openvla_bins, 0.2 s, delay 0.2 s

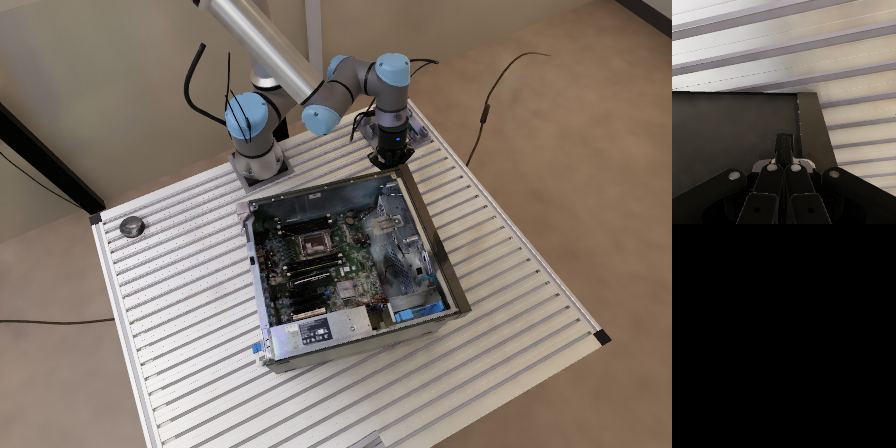R 151 -137 1060, 6 67 74, 96 -23 14, 0. Camera 997, 0 -46 -89

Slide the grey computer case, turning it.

138 135 124 128 130 132 0
